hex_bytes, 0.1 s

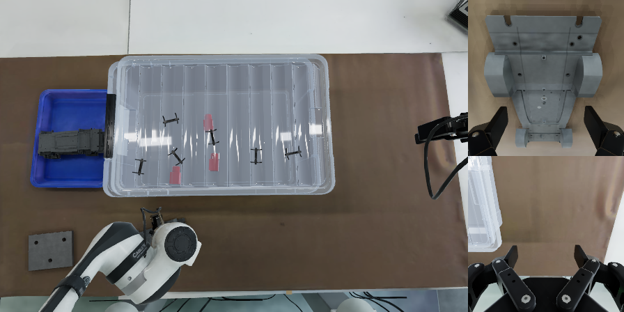R 411 503 106, 1 100 -4, 100 -1 2, 87. L -248 846 -148, -41 91 -13, 29 0 -96, 87. Camera 858, 0 99 14, 100 0 0

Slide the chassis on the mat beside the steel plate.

800800800800800800013806801809800800800012
